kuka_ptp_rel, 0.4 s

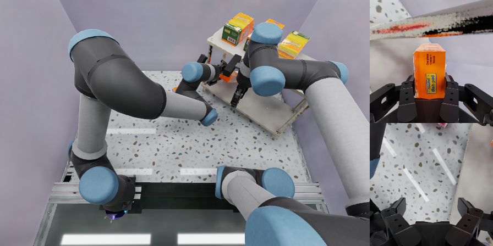R joints -186 -113 121 -98 -90 -63, 333 -207 264, 0 0 -100, 84 -55 0, 82. L joints -233 -60 110 -194 -86 -90, 554 -184 177, 54 -60 -58, 35 -47 81, 39. Camera -104 15 852, 48 0 -88, 0 -100 0

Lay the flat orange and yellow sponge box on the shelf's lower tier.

R: GRIP(81.9)
L: PTP_REL {A1 -0.89, A2 2.91, A3 -1.69, A4 -2.58, A5 3.84, A6 -3.90}
L: GRIP(39.2)
